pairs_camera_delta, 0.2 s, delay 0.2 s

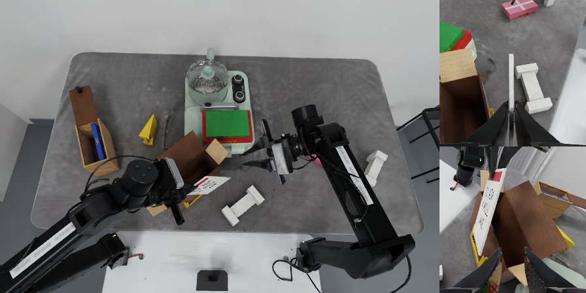R 66 34 695, -90 27 34, -30 -95 -4, 19. L -69 104 679, 70 -3 71, 42 82 -39, 3. Camera 941, 4 -39 -92

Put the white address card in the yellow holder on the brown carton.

R: grip=+1 | L: position x=-4 y=+9 z=+30 rotation rx=-10.7 ry=-25.3 rz=-2.0 grip=-3
